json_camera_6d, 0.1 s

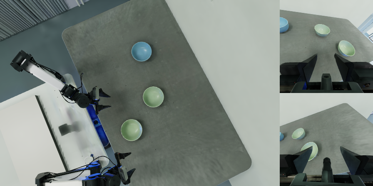R -46 374 1023, 70 -24 67, 23 97 11, 88. L -182 51 1106, 81 14 57, 11 92 -37, 56. Camera 1246, -1 -13 -99
{"right": {"position": [-0.046, 0.374, 1.023], "rotation": [0.678, -0.076, -0.731, 0.230, 0.967, 0.113], "gripper": 0.088}, "left": {"position": [-0.182, 0.051, 1.106], "rotation": [0.580, -0.363, -0.730, 0.108, 0.922, -0.372], "gripper": 0.056}}

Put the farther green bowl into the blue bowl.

{"right": {"position": [-0.038, 0.387, 1.022], "rotation": [0.693, -0.088, -0.716, 0.186, 0.981, 0.060], "gripper": 0.088}, "left": {"position": [-0.165, 0.073, 1.113], "rotation": [0.634, -0.347, -0.691, 0.108, 0.925, -0.365], "gripper": 0.055}}
